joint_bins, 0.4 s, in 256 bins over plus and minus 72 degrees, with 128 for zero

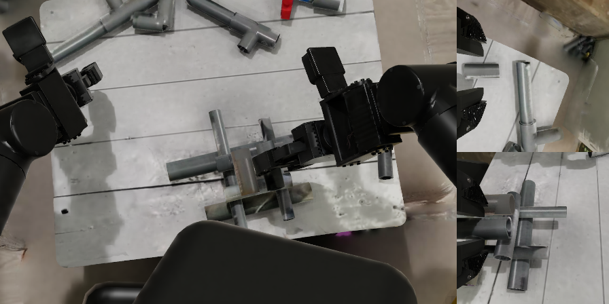R joints -34 -21 53 -61 -77 63 -5, 318 -39 103, -13 49 -86, 22 -84 -50, 30. L joints -19 25 -30 -61 74 25 36, 459 307 65, 39 13 -91, 47 -88 8, 42. Camera 119 29 1308, 18 0 -98, 2 -100 0

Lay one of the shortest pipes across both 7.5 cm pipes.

125 123 128 118 126 138 123 141 120 118 125 155 122 119 115 135
